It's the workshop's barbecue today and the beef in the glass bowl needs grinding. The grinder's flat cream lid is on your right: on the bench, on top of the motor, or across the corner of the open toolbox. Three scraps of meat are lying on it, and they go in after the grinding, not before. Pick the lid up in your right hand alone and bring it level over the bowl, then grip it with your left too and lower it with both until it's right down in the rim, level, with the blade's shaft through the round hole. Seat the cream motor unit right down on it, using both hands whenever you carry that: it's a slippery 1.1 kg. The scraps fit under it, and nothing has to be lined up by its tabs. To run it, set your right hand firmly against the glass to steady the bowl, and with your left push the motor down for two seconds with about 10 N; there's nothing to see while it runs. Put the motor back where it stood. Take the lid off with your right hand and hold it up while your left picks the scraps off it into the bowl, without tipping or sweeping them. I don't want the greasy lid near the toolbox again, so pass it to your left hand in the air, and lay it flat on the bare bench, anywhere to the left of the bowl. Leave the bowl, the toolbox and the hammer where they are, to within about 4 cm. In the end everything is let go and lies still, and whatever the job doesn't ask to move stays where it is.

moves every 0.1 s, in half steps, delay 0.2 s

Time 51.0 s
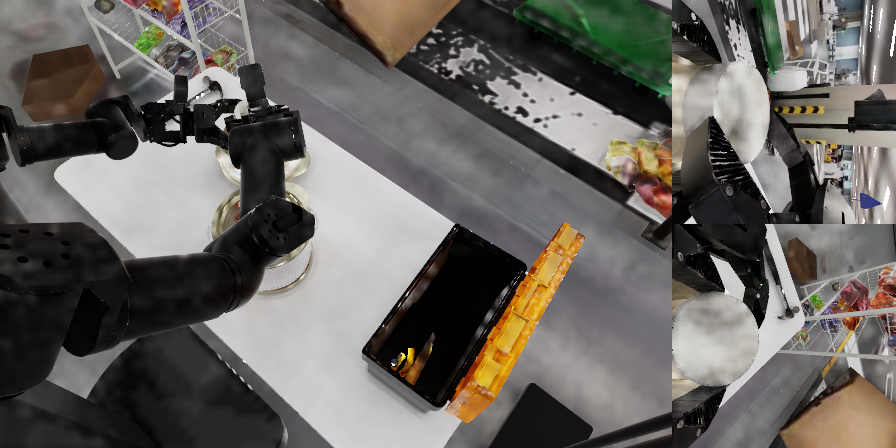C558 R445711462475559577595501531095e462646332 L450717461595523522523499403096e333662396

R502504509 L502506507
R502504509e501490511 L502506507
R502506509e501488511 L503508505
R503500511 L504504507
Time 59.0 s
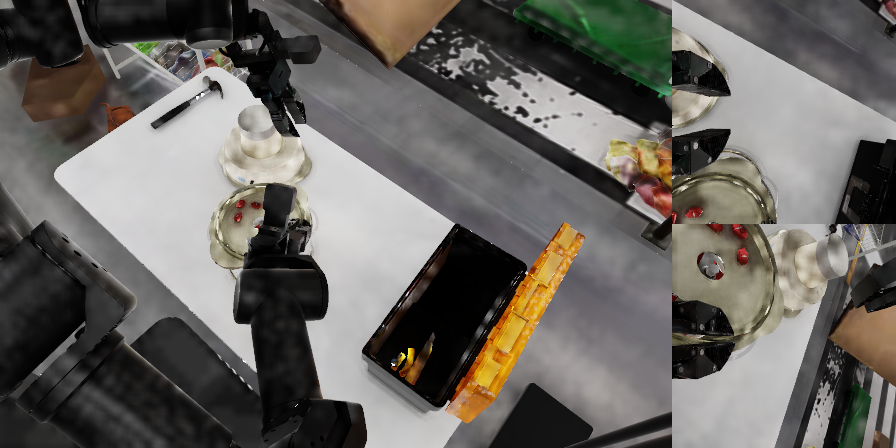C558 R477710383517566573597500477006e482639259 L474692433533594491472500404036e379620420

R576470583504494499494
R586478594504492499494
R594482595504492499494
R592484595502492499494
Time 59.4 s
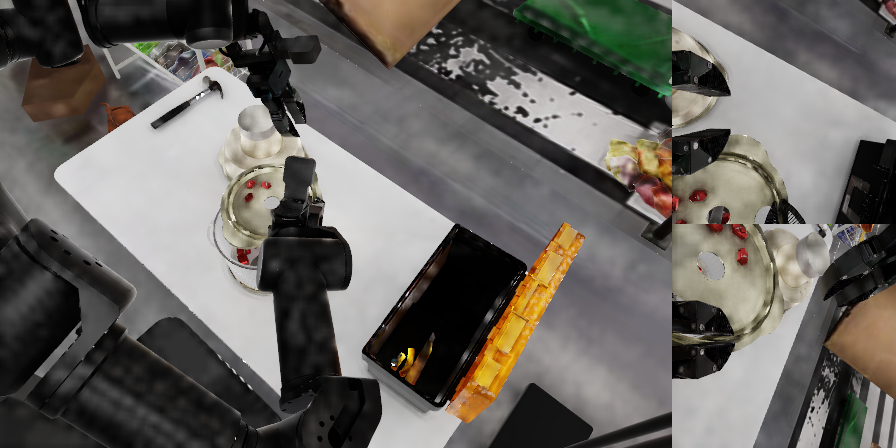C558 R486704395512566574599501483006e485639267 L474692433533594491472500404036e379620420

R583488587502492499494
R577486581502492499494e504504583
R563488563e502500568
R551486552502498500494
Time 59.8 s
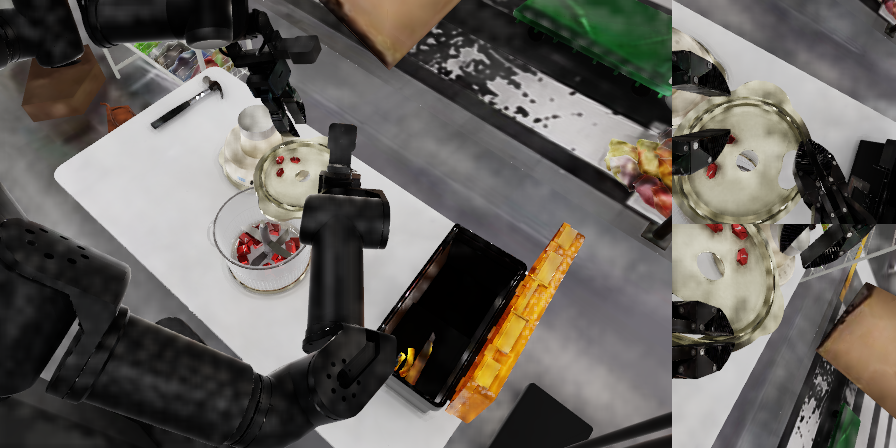C558 R501704413506565576600502491006e488641284 L474692433533594491472500404036e379620420

R532488529
R514490512
R502492507
R502490507
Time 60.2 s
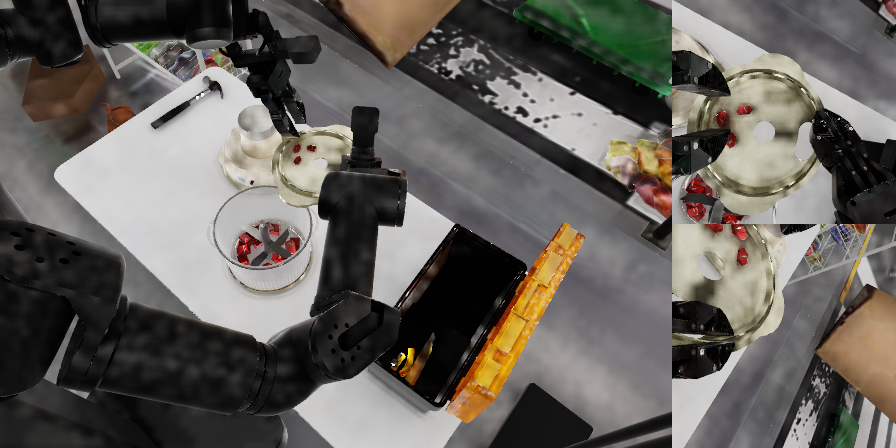C558 R509703421504565576600502493006e488640293 L474692433533594491472500404036e379620420

R503490505
R503490505
R503492505
R503494503
R501496502
hold
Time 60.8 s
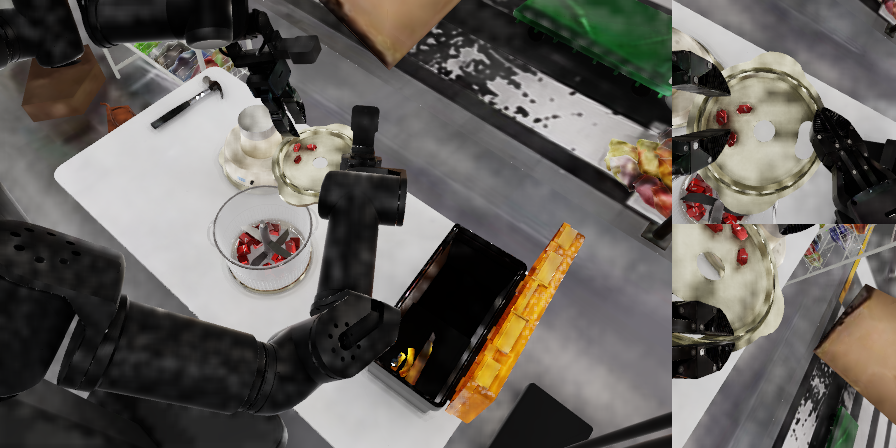C558 R509702421504565576600502493006e488640294 L474692433533594491472500404036e379620420

hold
L517516498500490502488
L532530498500480502488
L541538485498480501491
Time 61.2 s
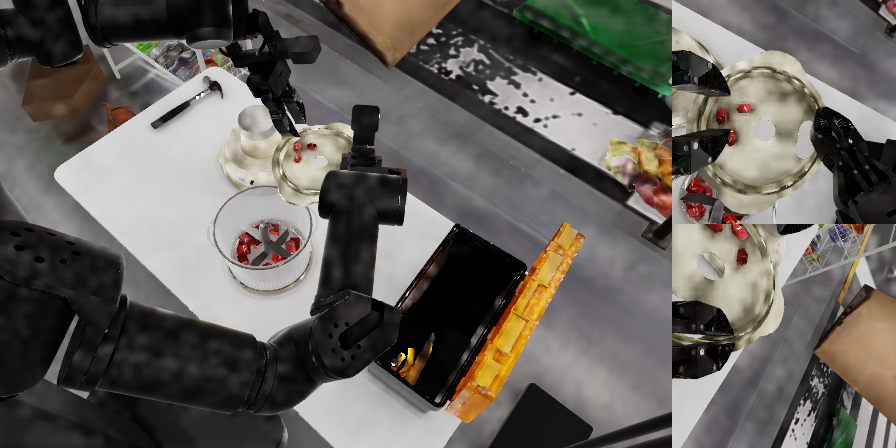C558 R509702421504565576600502493006e488640294 L475692434533594492474501403034e381620419

L538542487496480501500
L525534490496486501500
L513526489498494501500
L505522495
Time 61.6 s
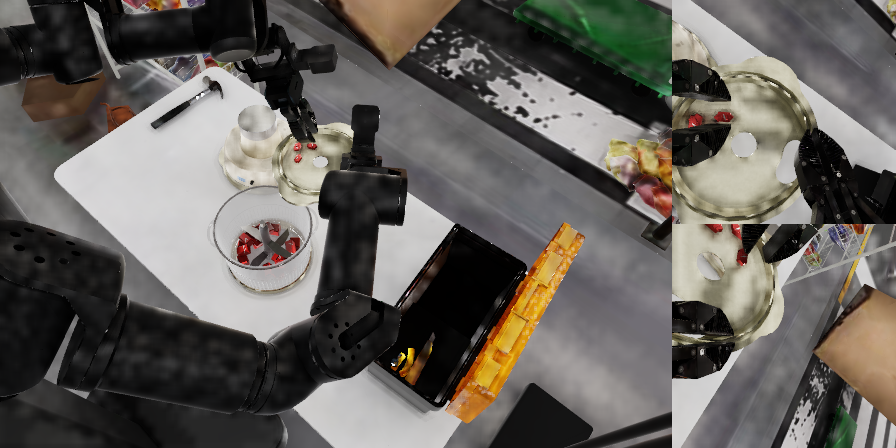C558 R509702421504565576600502493006e488640294 L482699434533594496488500401024e390622411

L502522492
L499512496500500500475
L501502496500500500475
L501500496498500500484
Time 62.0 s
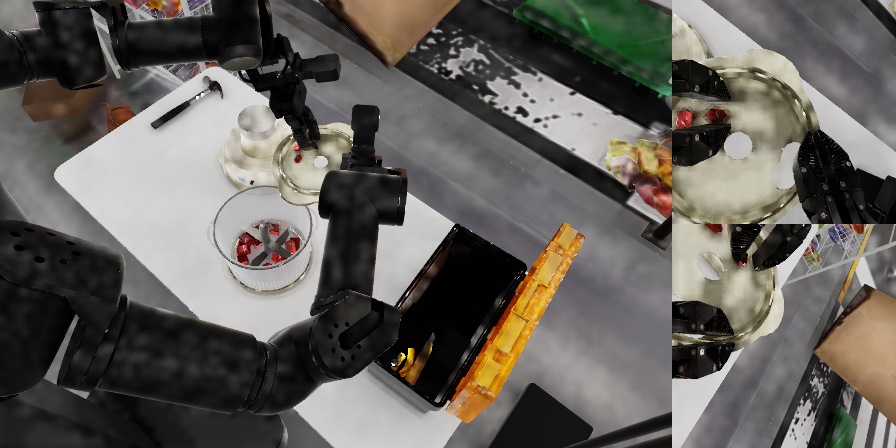C558 R509702421504565576600502493006e488640294 L483703433533594496490500401020e392622409

L500502498498500500488
L501500496500500500488
L500500498500500500488
L501500496
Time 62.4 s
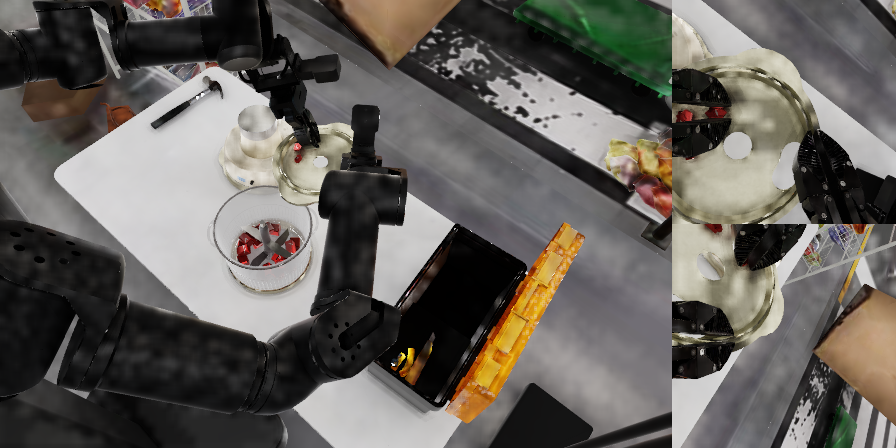C558 R509702421504565576600502493006e488640294 L483704433533594496490500401012e392622409

hold
hold
hold
L498484500
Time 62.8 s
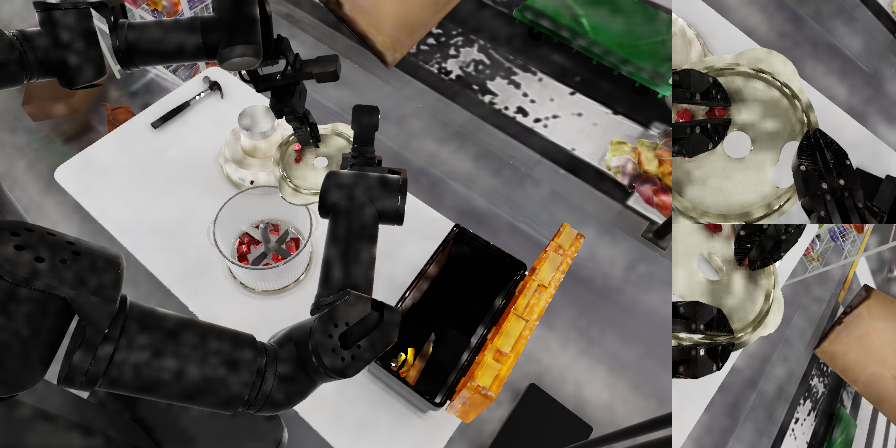C558 R509702421504565576600502493006e488640294 L483703433533594496490500401012e392622409

L498468500
L503456503
L503454503
L503470503
L503488503
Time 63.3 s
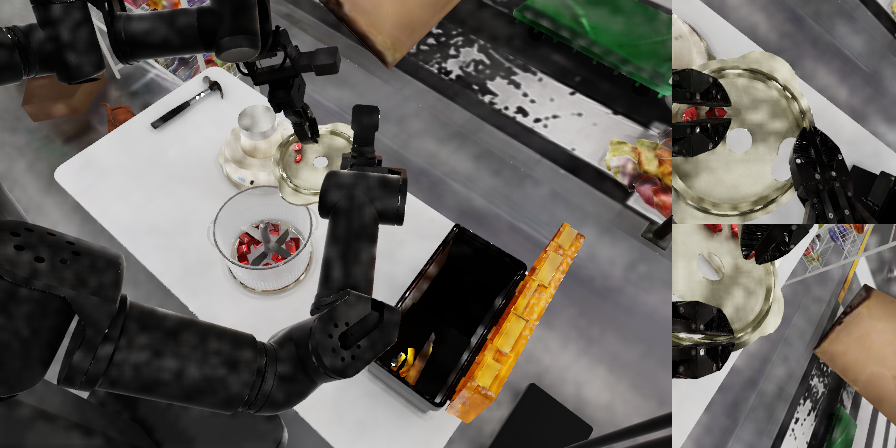C558 R509702421504565576600502493006e488640294 L483698432533594496490499401012e391620410

hold
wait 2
L482498481500498502490
L464498462501498504490
L446502437499498506490
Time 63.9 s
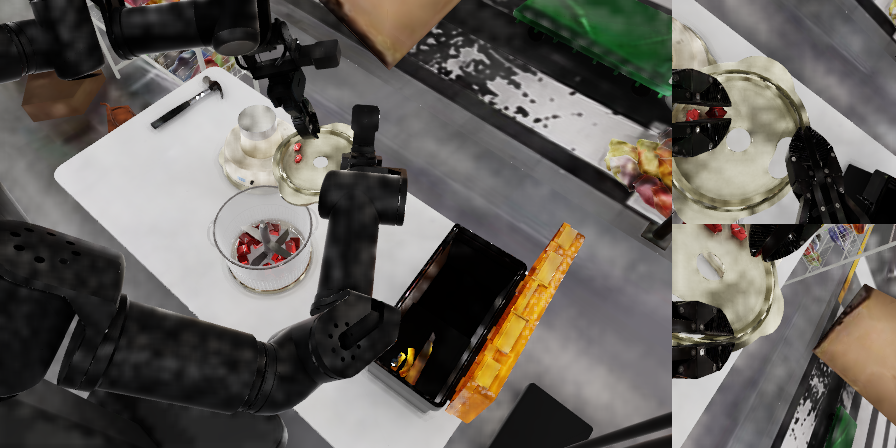C558 R509702421504565576600502493006e488640294 L482695432533594496490500400012e390620411

L433504421498496508490
L428504410498496508490
L424502409498498508490
L407496403500494510490e452518525
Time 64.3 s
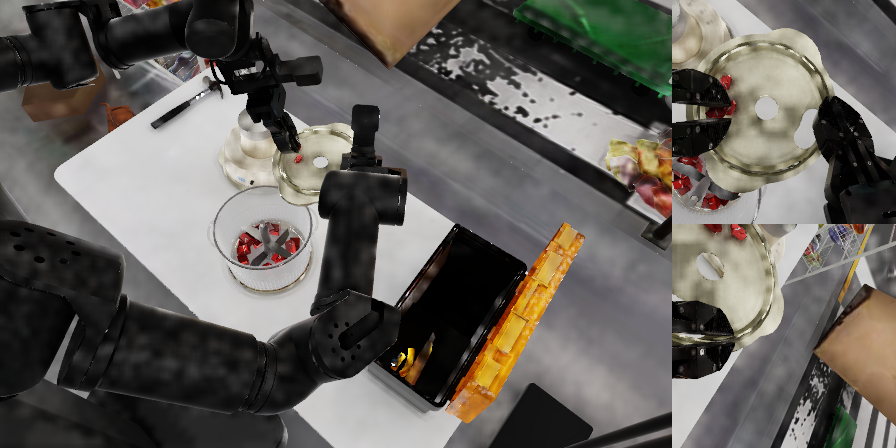C558 R509702421504565576600502493006e488640294 L471695420528596498493500400012e384626414

L392492387500494510490e439522528
L378494371499494512490e427520535
L361500364498490516490e418514539
L363530379499490520490e424520531
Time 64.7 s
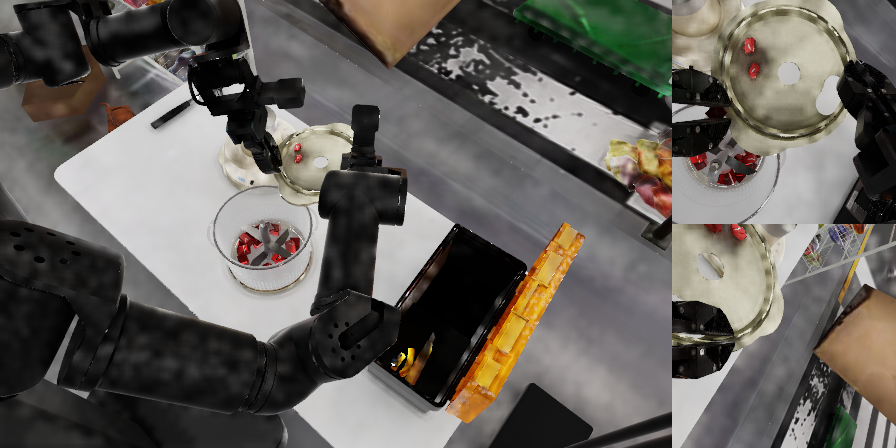C558 R509702421504565576600502493006e488640294 L462696407527596499494501400012e378628417

L370562400499492522490e436530515
L416590442498498516490e460538496
L470590480
L494586499
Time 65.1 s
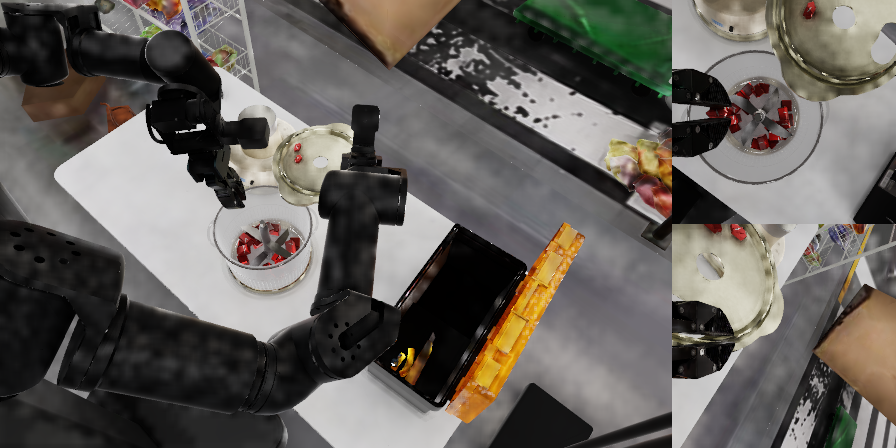C558 R509702421504565576600502493006e488640294 L444702389519598500498500400012e368632420

L495586495
L497582495
L497580495
L497564495
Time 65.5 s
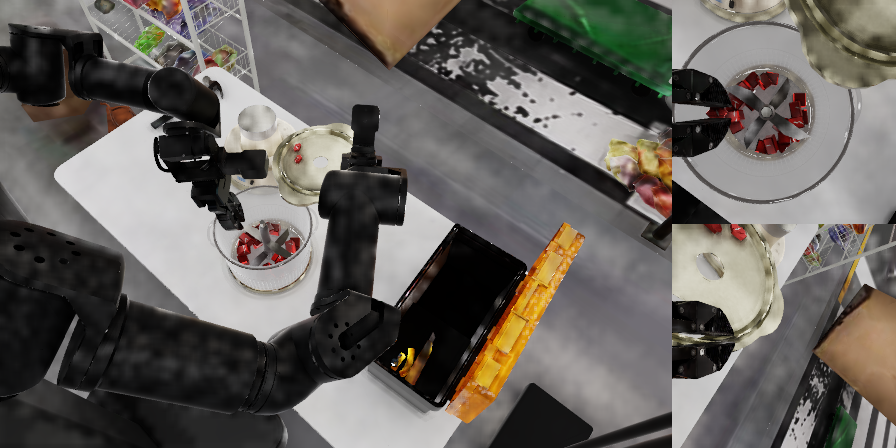C558 R509702421504565576600502493006e488640294 L442720388518598500498500400012e366640416

L495548495
L499538498
L499538498
L499524498
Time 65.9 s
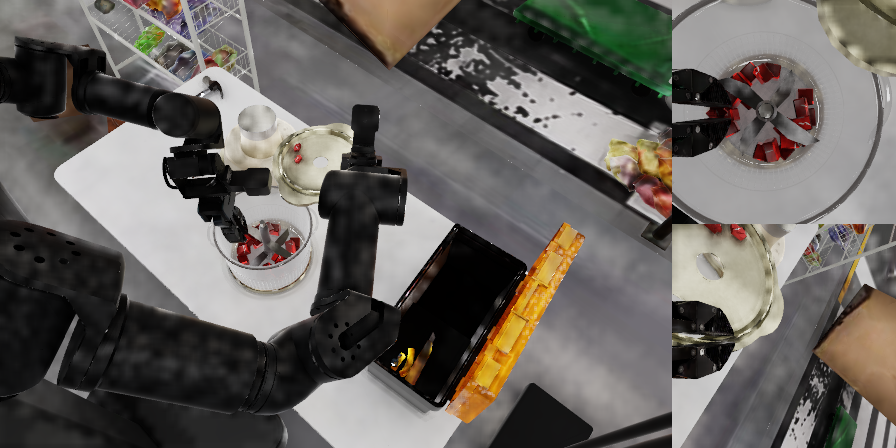C558 R509702421504565576600502493006e488640294 L442732388518598500498500400012e365644413

L497508497
L500502498500500500514
L500502498500500500508
L500502498500500500506
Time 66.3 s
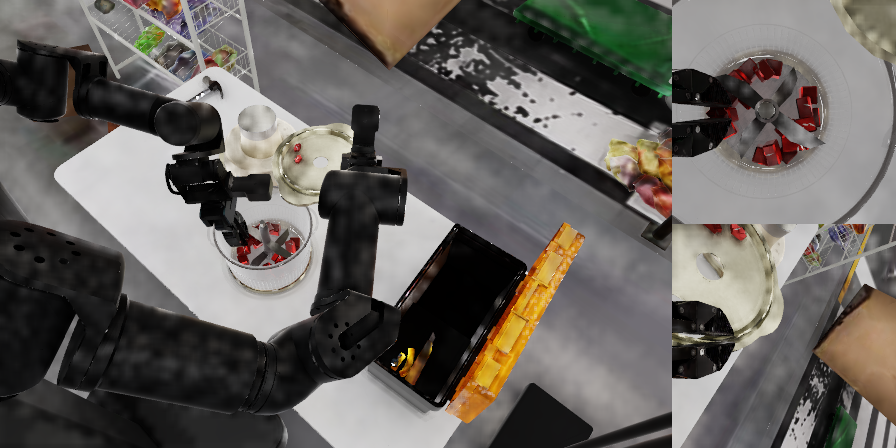C558 R509702421504565576600502493006e488640294 L442735388518598500498500400012e366644413

hold
hold
hold
hold
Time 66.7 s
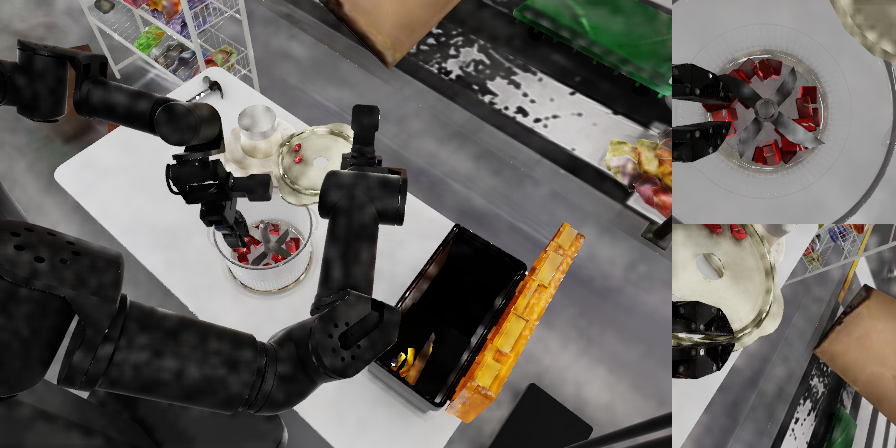C558 R509702421504565576600502493006e488640294 L442735388518598500498500400019e366644413

hold
L500472500
L500444500
L503408503
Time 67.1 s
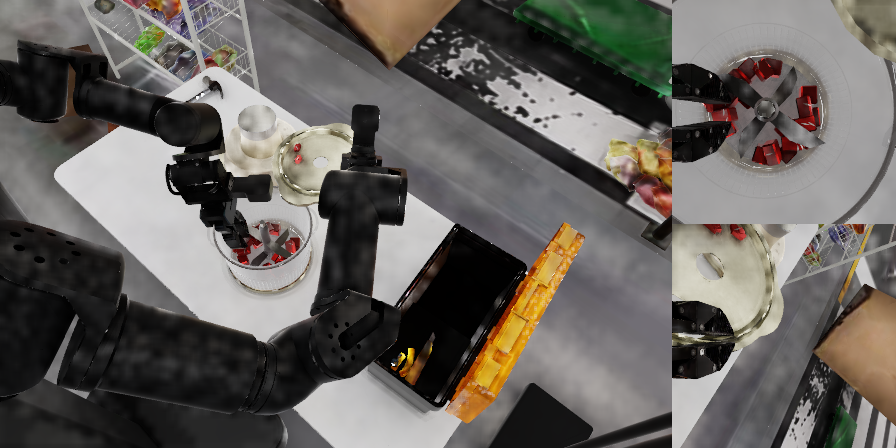C558 R509702421504565576600502493006e488640294 L442735387517598500498500400019e366644413

L505388505
L507376506
L505372505
L517380525501508496500
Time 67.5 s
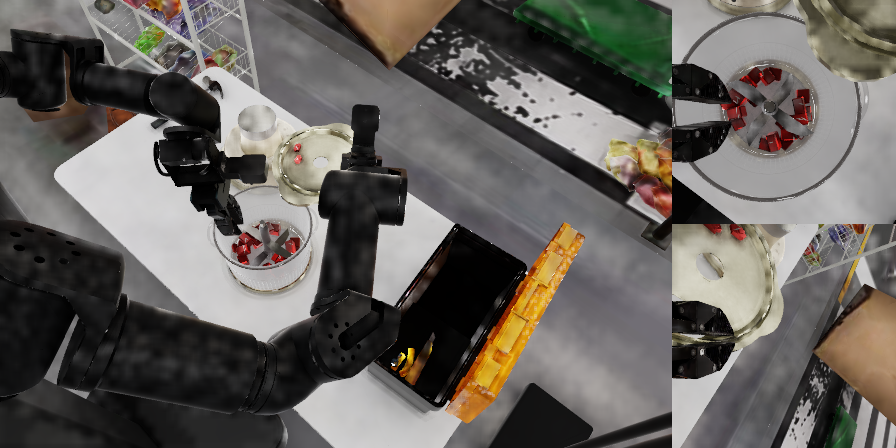C558 R509702421504565576600502493006e488640294 L441716386517599500498500400019e366639416

L528388544500516494500e525404541
L552426581498528491515e532430520
L567462612501538488515
L573484613499540487511
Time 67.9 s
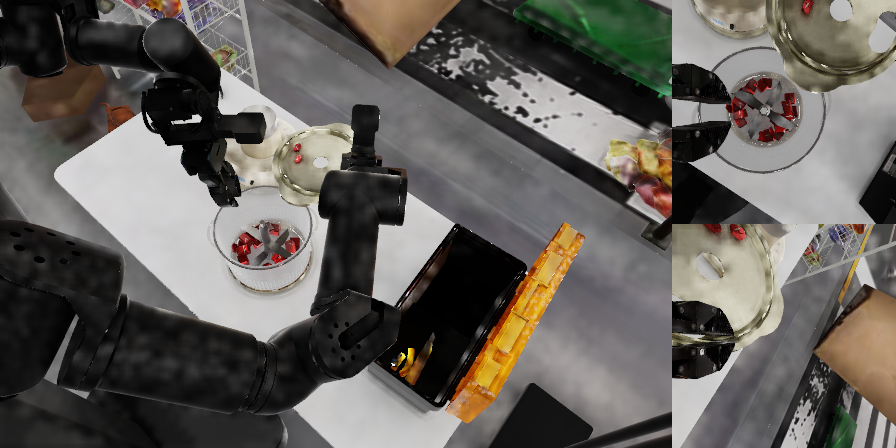C558 R509702421504565576600502493006e488640294 L445695391519598495488497401021e369627423

L581486623497548487505
L588484650500558485500e501364535
L591478673502568484500e508374527
L573474669505572487500e513398516
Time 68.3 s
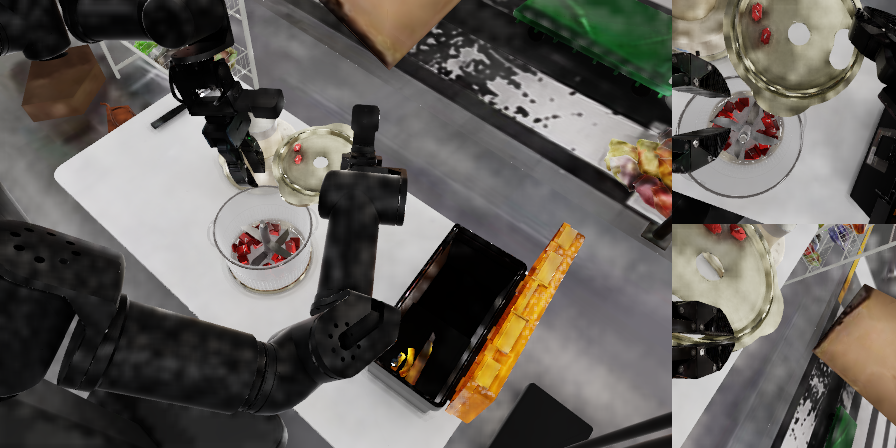C558 R509702421504565576600502493006e488640294 L456694402525596489474495404034e373618425

L550476657508570492500e517426504
L516480619510554500500e514450501
L492488574511532507500e508472500
L495494528506506501500
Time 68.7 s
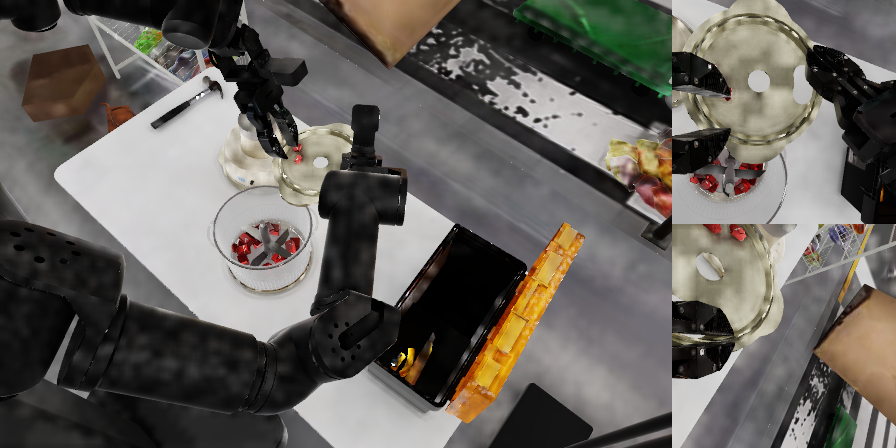C558 R509702421504565576600502493006e488640294 L470692421530593479449497414034e374607427

hold
hold
hold
hold
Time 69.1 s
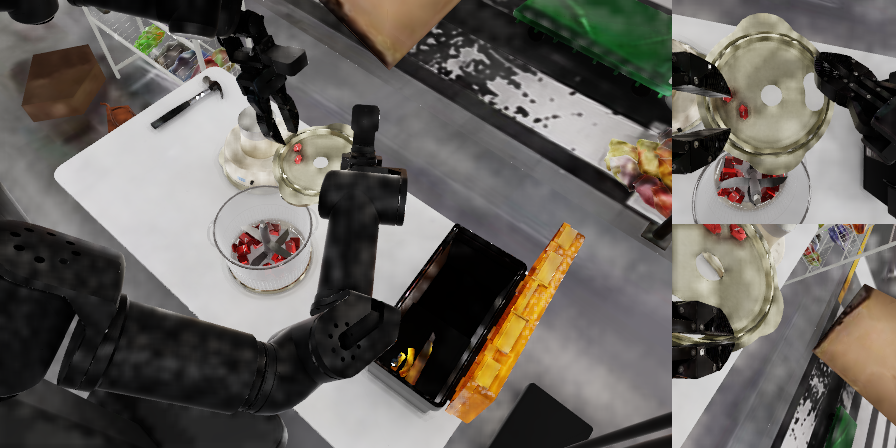C558 R509702421504565576600502493006e488640294 L469691427527594480441499419034e375605426

L515516491500506500500
L527534482500510498500
L527546476500512498500
L524548477499510498500
L516538485498506500500
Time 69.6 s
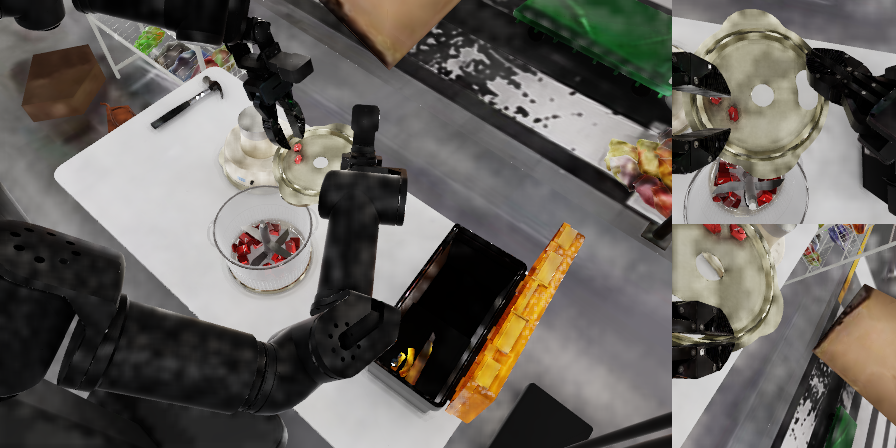C558 R509702421504565576600502493006e488640294 L473695425527594479438500422034e378607425

L506528491
L502520499
L500520500
L500514500502502500465
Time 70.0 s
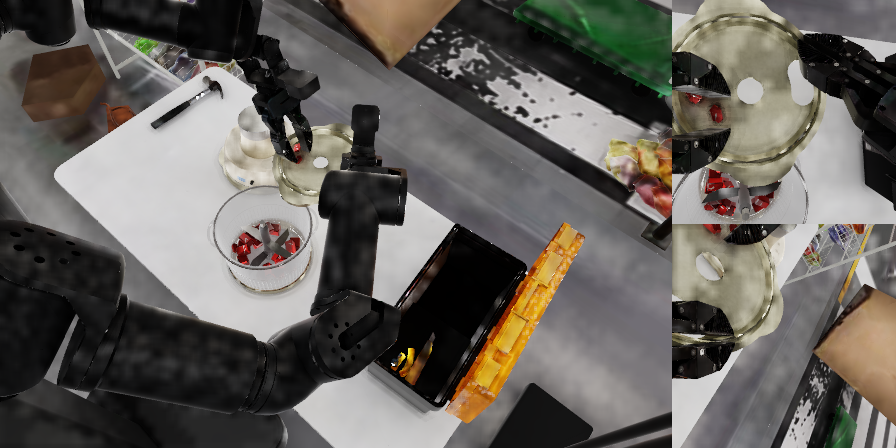C558 R509702421504565576600502493006e488640294 L475702423527593477435500424034e381611422

L498508500502502500465
L500502500500500500475
L500502500500500500482
L500502500500500500482
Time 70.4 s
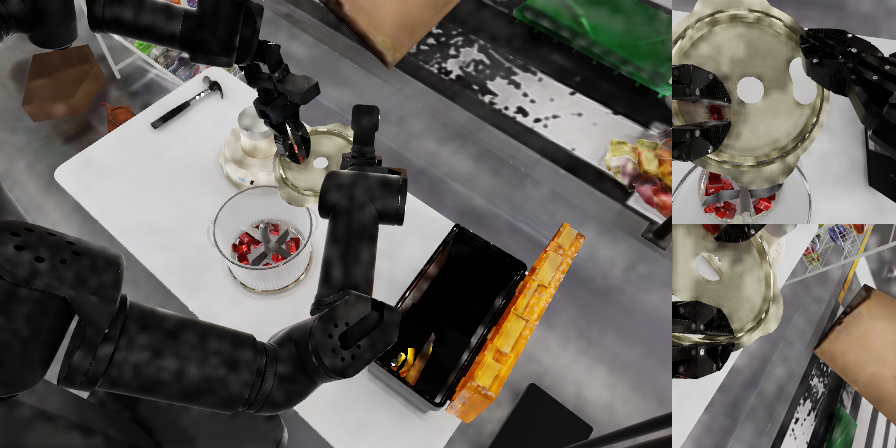C558 R509702421504565576600502493006e488640294 L475704423527593477435500424018e382612421

L500500500500500500482
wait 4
L500484500
L500468500
L501454502
L503450505
L503468503e493494504
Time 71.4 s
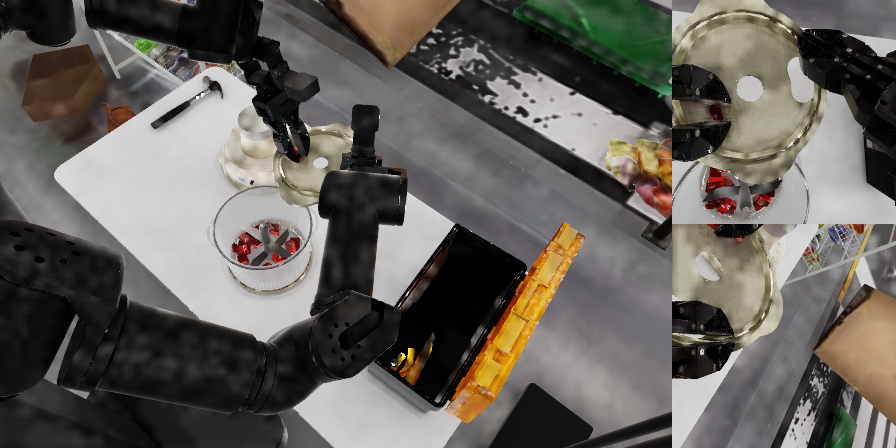C558 R509702421504565576600502493006e488640294 L475701422527594477434500424018e381611422

L503486503e496504501
hold
hold
hold
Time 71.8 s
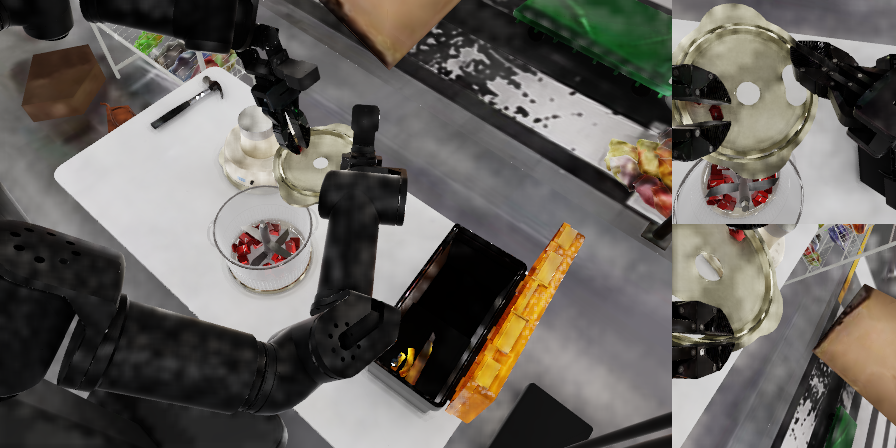C558 R509702421504565576600502493006e488640294 L476696422527593477434500424018e380609423

hold
L480500481499498504490
L464500462500494508490
L447496439499494512490
L436492426497492514490
L428494418497492514490
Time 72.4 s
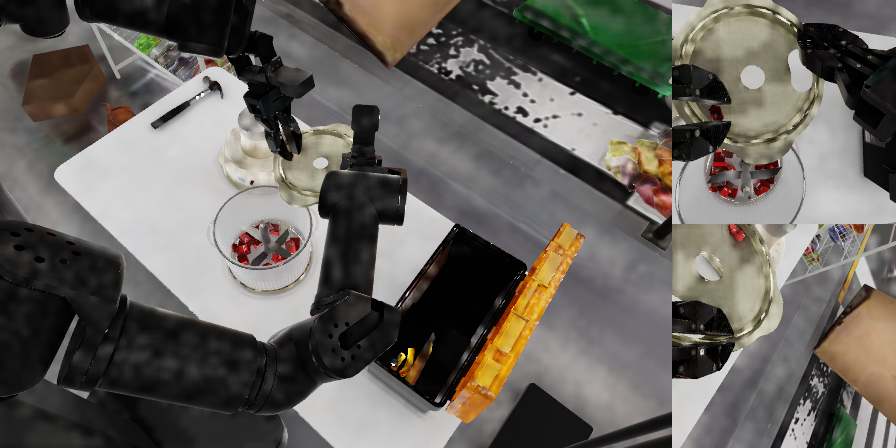C558 R509702421504565576600502493006e488640294 L470696417523595478437497422018e378609424

L423496413496492516490
L422502408496492516490
L424504409496490516490e492552492
L436528424495492513490
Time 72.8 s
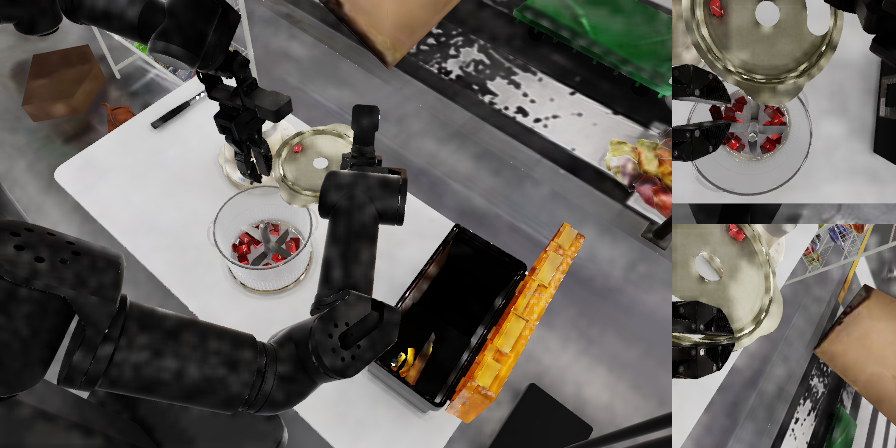C558 R509702421504565576600502493006e488640294 L454696401514597478444490418018e374611426

L456552437494496509490
L472572462496498507490
L487580478
L495586495e502516492
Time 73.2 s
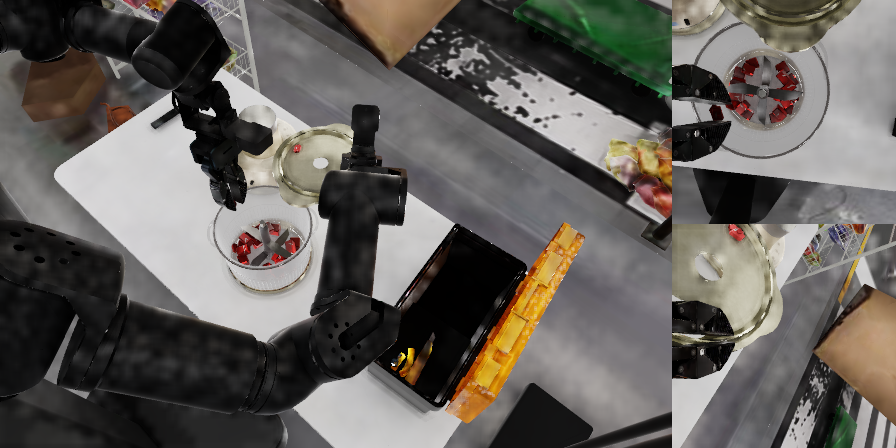C558 R509702421504565576600502493006e488640294 L443703389508597477449484415018e372621424

L495586495e504514491
L496580501
L498578500
L495564497
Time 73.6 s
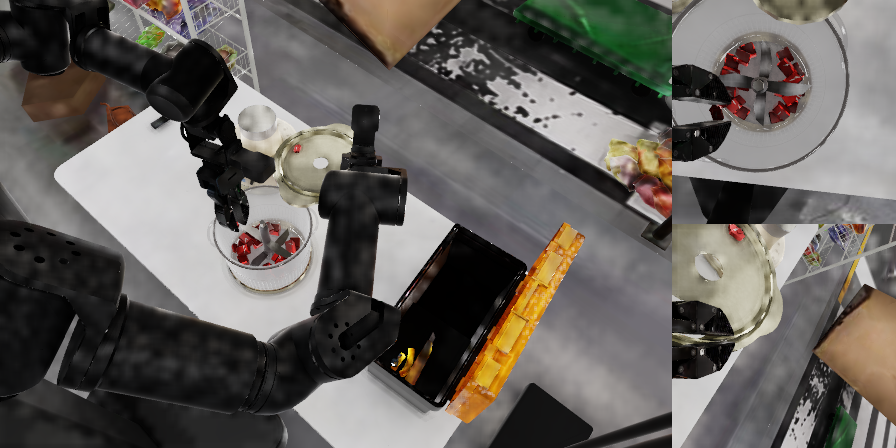C558 R509702421504565576600502493006e488640294 L442720387507597476449483415018e372626421

L495548497
L499538496
L499536496
L499522496
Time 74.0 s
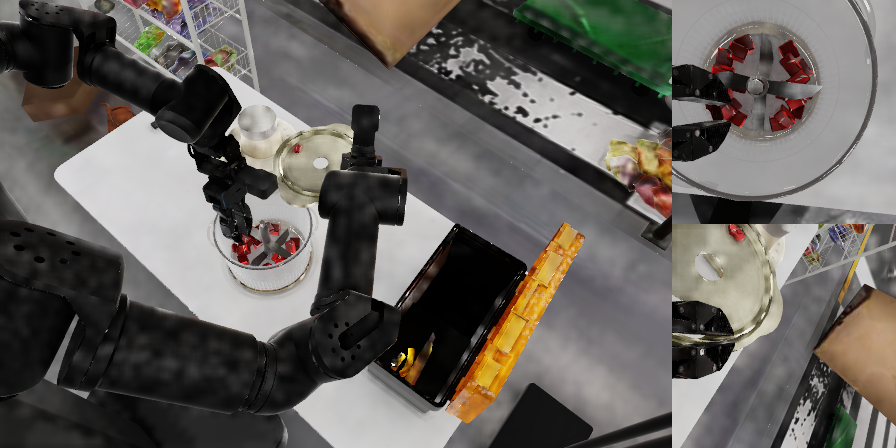C558 R509702421504565576600502493006e488640294 L442731387507597476450483415018e373630419

L499508498500500500484
L502500499500500500524
L502500499500500500526
L502500499500500500521
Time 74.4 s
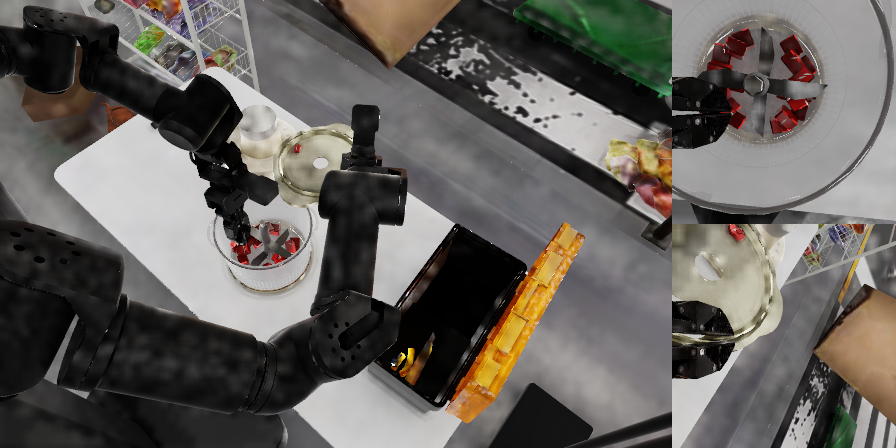C558 R509702421504565576600502493006e488640294 L442735387506597476450483415002e373632418

L500500498500500500508
hold
hold
hold
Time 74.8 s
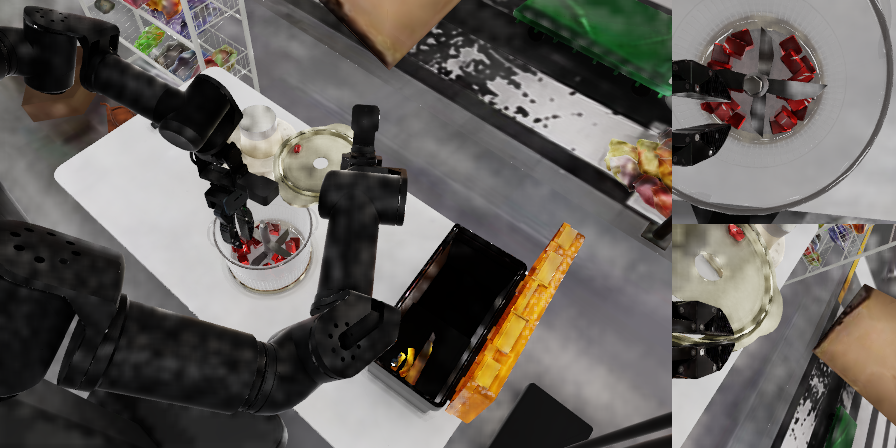C558 R509702421504565576600502493006e488640294 L442735387506597477450483415024e374632418

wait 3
L500474500
L500448500
L506416508
L506400508
L508386508
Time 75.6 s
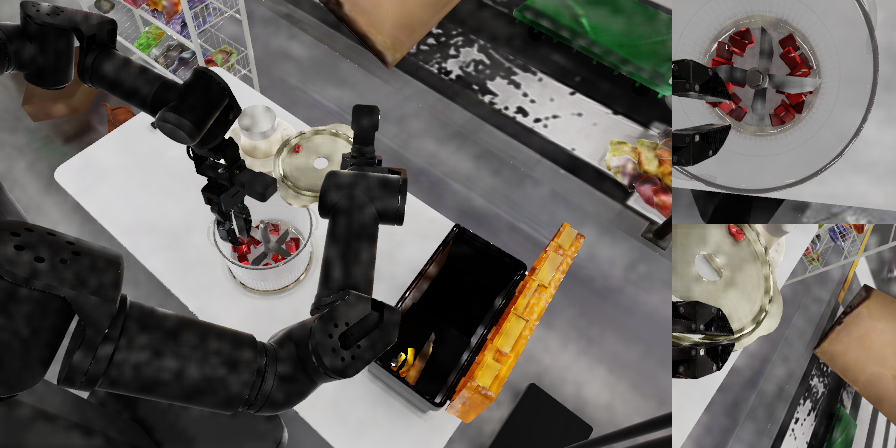C558 R509702421504565576600502493006e488640294 L441728386505597476450482416025e373630419

L506380508
L514382520501500494500
L521386532502502492500
L536424569502502490509e493412527
